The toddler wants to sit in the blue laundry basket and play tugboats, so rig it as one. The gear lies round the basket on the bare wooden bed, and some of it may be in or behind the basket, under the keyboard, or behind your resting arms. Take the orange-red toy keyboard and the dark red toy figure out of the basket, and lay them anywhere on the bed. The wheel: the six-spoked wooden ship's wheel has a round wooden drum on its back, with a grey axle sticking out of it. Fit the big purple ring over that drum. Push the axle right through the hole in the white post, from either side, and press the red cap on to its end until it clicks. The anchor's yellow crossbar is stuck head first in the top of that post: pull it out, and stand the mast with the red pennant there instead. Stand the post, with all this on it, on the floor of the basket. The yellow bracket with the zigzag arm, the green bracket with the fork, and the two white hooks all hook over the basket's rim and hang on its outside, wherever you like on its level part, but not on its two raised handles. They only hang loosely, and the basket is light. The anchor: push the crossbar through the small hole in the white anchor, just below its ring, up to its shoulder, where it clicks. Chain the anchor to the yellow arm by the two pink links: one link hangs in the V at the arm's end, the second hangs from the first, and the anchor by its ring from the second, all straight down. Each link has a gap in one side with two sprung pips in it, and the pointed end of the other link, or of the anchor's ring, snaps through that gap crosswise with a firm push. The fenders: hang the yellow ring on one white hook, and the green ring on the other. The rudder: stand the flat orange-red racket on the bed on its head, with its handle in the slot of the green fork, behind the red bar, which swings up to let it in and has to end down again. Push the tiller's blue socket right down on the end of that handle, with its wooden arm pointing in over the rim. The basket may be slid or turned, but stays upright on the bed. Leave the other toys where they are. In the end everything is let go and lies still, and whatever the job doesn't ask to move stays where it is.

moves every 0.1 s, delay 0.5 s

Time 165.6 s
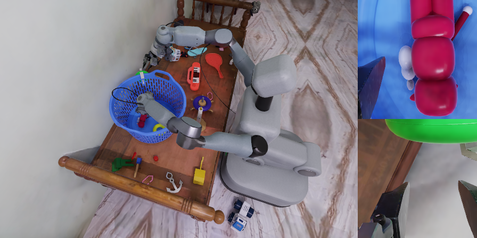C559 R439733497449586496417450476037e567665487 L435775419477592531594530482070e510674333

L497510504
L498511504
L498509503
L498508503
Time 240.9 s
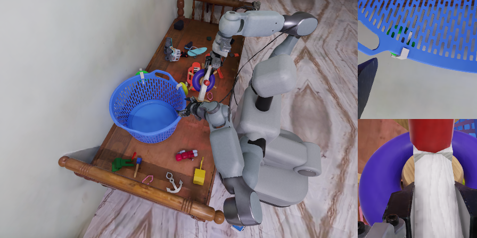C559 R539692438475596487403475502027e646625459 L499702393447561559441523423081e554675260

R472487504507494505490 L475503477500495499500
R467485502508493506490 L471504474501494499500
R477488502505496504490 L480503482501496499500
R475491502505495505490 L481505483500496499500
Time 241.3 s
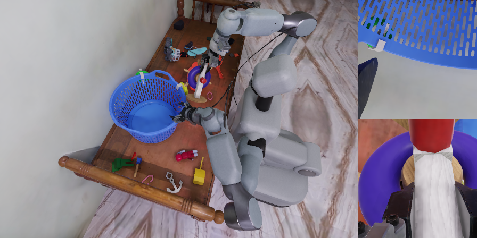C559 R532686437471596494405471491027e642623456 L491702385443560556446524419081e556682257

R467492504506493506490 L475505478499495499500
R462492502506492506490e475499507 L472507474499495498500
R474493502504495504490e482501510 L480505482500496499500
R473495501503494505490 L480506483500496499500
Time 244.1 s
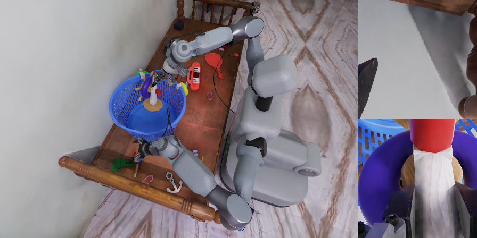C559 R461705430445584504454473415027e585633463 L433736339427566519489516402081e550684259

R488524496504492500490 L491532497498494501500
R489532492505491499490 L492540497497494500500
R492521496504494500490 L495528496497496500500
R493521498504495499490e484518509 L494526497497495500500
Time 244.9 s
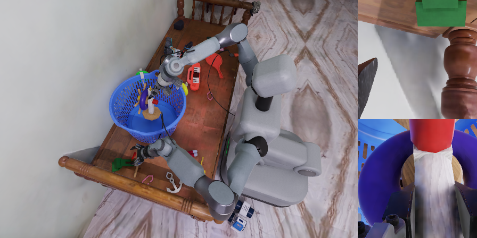C559 R454726424447585501475486404027e571644466 L426759337424565504504511401081e538681269

R492514500504496500490e488517506 L498503498
R493514499503496500490e488519508
R494510497501497501490
R493506500501498501490
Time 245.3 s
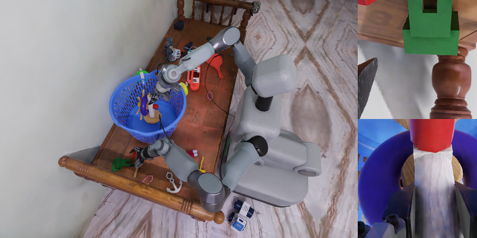C559 R452737421450586501486492401027e564650467 L423771337424564496512508401081e531681274

R494505501502498501490
R494505501e494512505
R494504502502499501490e493514507
R494504500501498501490
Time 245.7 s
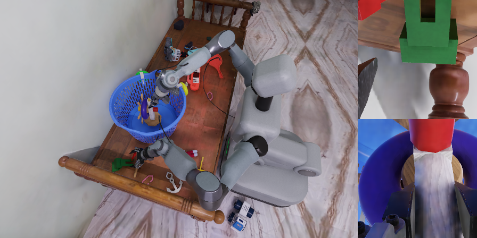C559 R451744419451587501492497400027e561655468 L423771336424564496512508401081e530681276

R493502501
R495501502
R495498502
R495497503
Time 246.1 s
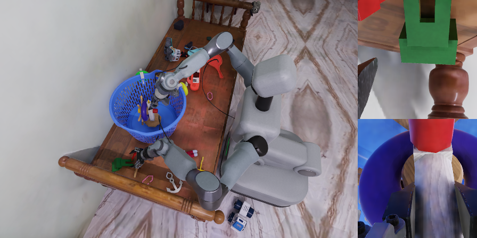C559 R451747419452588502495499400027e559658469 L423771336423564496512508401081e530681276

R495497503e498504502
R495497503
R495496503
R495496504
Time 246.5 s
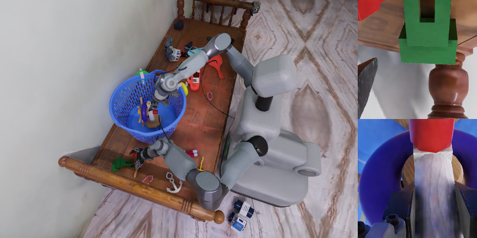C559 R450749418452587501497499400027e557661470 L423771336423564496512508401081e530681276

R495496504
R495496504
R496499504
R496502505501500501490
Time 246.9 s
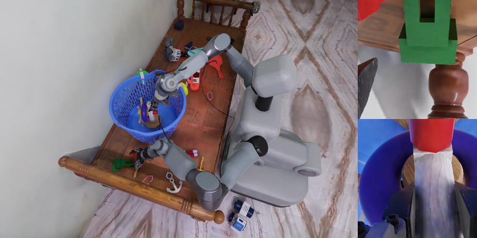C559 R450749418452587501497499400027e557661470 L423771336423564496512508401081e530681276

R498504503
R498505503
R498505503e497510506
R498506503e497511507
R499506502
R498505501500501500490
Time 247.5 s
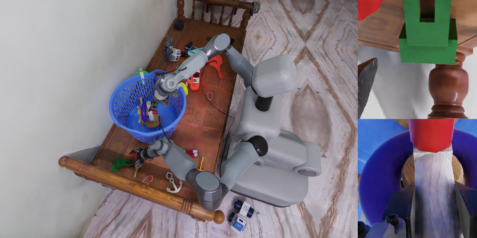C559 R450750418451587501497500400027e557662470 L423771336423564496512508401081e530681276

R498504502
R498503502500501500516
R499503502500501501516e499505504
R499503502500500500514e499505504
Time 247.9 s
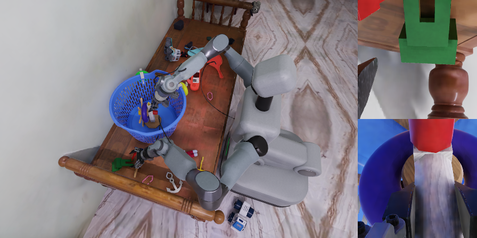C559 R450753419452587502497500400027e556665472 L423771336423564496512508401081e530681276

R500503501
R499502502
R500502501
R500502501
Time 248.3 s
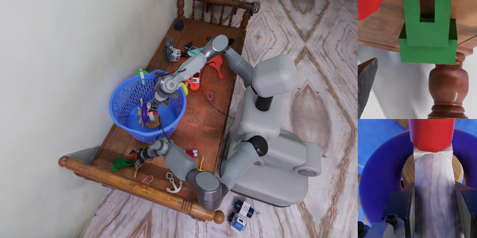C559 R450753419451587502496500400039e556666472 L423771336423564496512508401081e530681276

R500502501
R500502502
R500502502
R500501501
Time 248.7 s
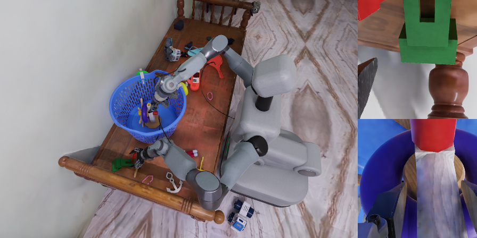C559 R449753420452587502497500400042e555666473 L423771336423564496512508401081e529681277

R499501501
hold
hold
R500502501
R500502501
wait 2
L489505500
L478511499
L475515497
L478514496
L482512497
L490507497
L493506498
L492507500
L492508500
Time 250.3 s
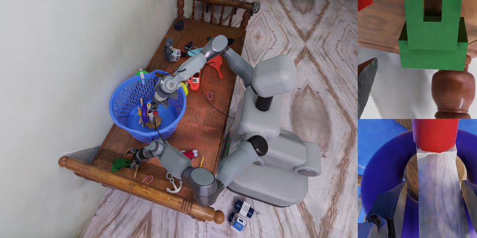C559 R449754420452587502497500400042e555666473 L414776336423564496512508401081e525683280

L494507499
L495506499
L495505499
L495505500
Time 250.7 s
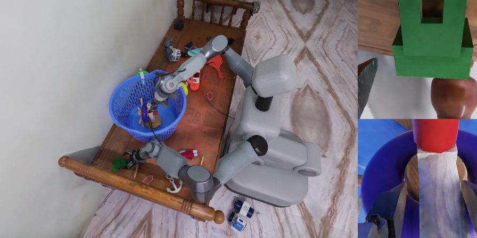C559 R449754420452587502497500400042e555666473 L410778336423564496512508401081e523684283

L495505500
L497504500
L500502499
L501501500500501500460
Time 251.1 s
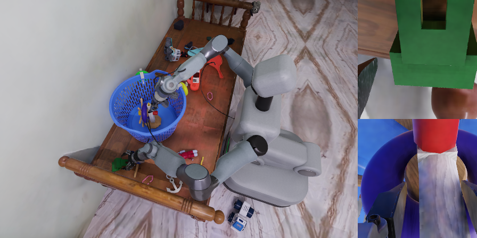C559 R449754420452587502497500400042e555666473 L407781335423564495512508401081e521685285

L501501501500501500460
L501501500500500499460
L502501500500500499460
L502502500500500499460
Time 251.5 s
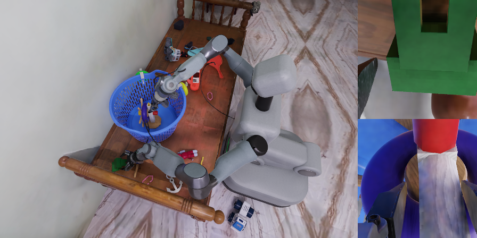C559 R449754420452587502497500400042e555666473 L406782335423564495513508401081e520686286

L502502500500500500460
L502501500
L502502500
L501502499
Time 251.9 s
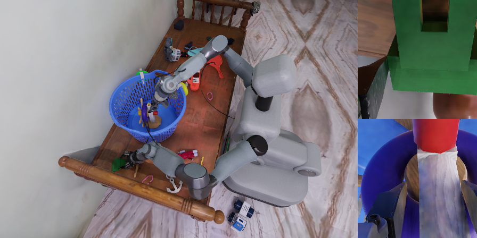C559 R449754420452587502497500400042e555666473 L405782335423564496512508401064e520686286

L501501499
L501501499
L501501499
hold
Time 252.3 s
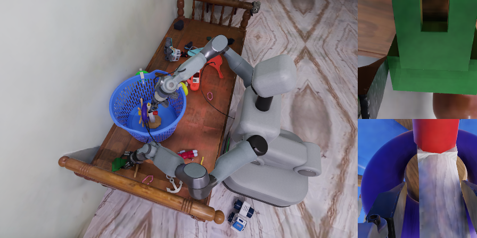C559 R449754420452587502497500400042e557665473 L406782335423563496512508401064e521685285

L501501499
L501502499
L501502500
L501501500
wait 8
R510482499 L502482500
R521463499 L502463500
R526449502 L509447501498501501490
R529449505 L519443502495502500490
R531456519 L530448504493504500490
R532463529 L533450504492504500490
R527473531 L530460504493503500490
R523480525 L523464505495503501490
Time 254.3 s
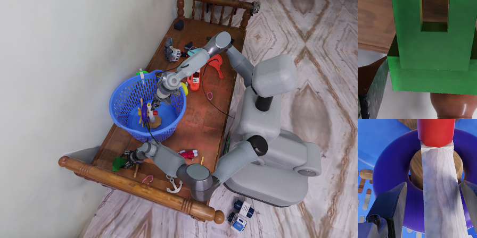C559 R456742421452588502496500400042e562660476 L409771334424565494512505401064e525681283

R521483523 L522470502495503500490
R514488516 L514477502497502500490
R515491517 L513476504498502501490
R520491522 L517472502497501501490
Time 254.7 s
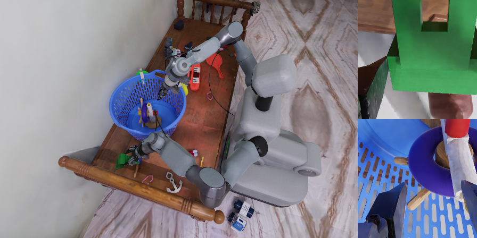C559 R468727431451587502496500400042e575654485 L422754334426566489508493401064e533674277

R522488528 L520468504496502501490
R515492517 L513475504498502502490
R515496518 L512475505499502502490
R520498523 L517472504498502502490
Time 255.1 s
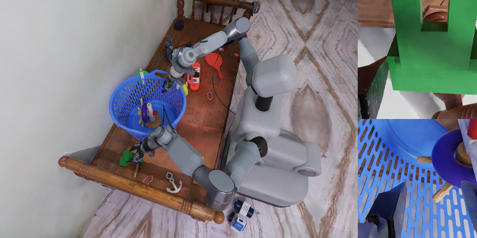C559 R475722439452588501497500400042e585653492 L430745334426566487505486401064e538670274

R523496529 L518465506498502503490
R517497518e538461477 L512475505e511489499
R517497524e538452460 L511474506500501503490e511488500
R521499531e538461461 L514470506499501503490
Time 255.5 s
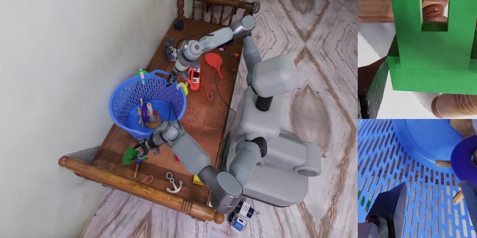C559 R482719448452588501497500400042e596651496 L437737334426566485502481402064e542667272

R525499538502503500500e536476473 L516464509499502504490
R518501524e522491489 L510473508500502504490
R507500509 L512476511501502503490
R501499501 L518475514502502501490e516481504
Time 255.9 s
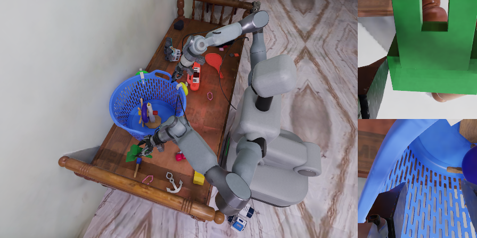C559 R489718455451587499498498400042e610641490 L444727336425565485501479402064e547665270

L520468518503502502490e519475506
Re501491485 L511477510
Re501489481 L513483513502501500490
R500499503 L521484520503501497490
